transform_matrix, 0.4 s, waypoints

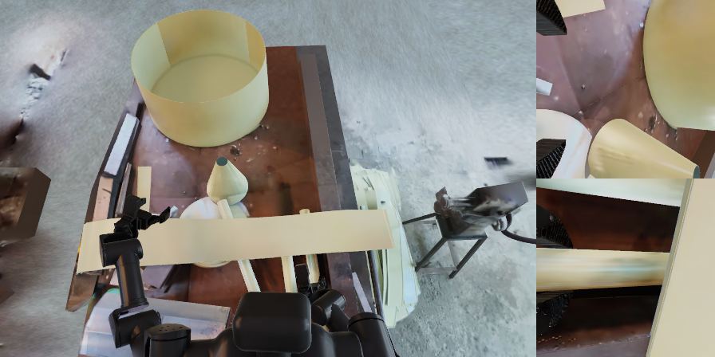R 269 -208 33, 48 -31 -82, 3 -93 37, 47. L 589 448 199, 75 -30 -59, -39 -92 -2, 105. Camera 32 14 1440, 47 -3 -88, -5 -100 1
right matrix: 0.878 0.028 0.478 0.269 0.198 -0.930 -0.309 -0.208 0.436 0.366 -0.822 0.033; gripper: 0.047
left matrix: 0.541 -0.389 0.746 0.589 -0.244 -0.921 -0.303 0.448 0.805 -0.018 -0.593 0.199; gripper: 0.105

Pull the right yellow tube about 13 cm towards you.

right matrix: 0.879 0.029 0.476 0.207 0.199 -0.929 -0.311 -0.208 0.433 0.368 -0.822 0.034; gripper: 0.035
